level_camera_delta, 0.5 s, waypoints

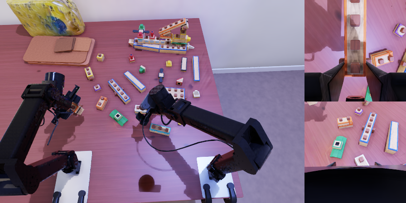R -49 741 364, -62 70 36, 51 1 86, 81. L -343 720 351, 1 96 26, 50 -23 83, 31. Camera 851, 0 88 47, 100 0 0

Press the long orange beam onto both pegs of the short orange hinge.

R576478477500510499501 L511510495501532508469
